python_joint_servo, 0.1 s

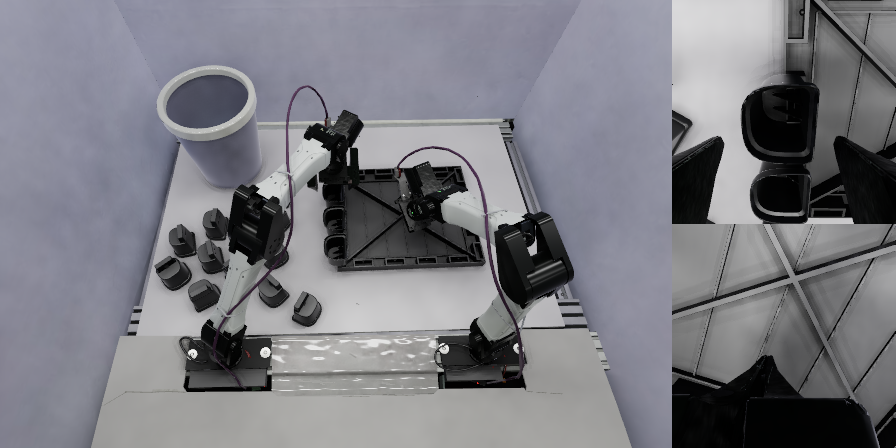R joints 23 96 59 -25 -1 0, 332 -164 56, 41 18 -89, 39 -92 0, 0. L joints -34 133 126 -63 -14 -32, 432 49 117, 40 2 -92, 3 -100 -1, 86. Camera -169 45 960, 49 0 -87, -2 -100 -1
right.servo_j([0.398, 1.681, 1.034, -0.444, -0.017, 0.004])
right.gripper.move(0.000)
left.servo_j([-0.590, 2.320, 2.194, -1.107, -0.237, -0.566])
left.gripper.move(0.086)

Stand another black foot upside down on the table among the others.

right.servo_j([0.407, 1.695, 1.016, -0.412, -0.011, 0.012])
left.servo_j([-0.590, 2.317, 2.176, -1.088, -0.233, -0.566])
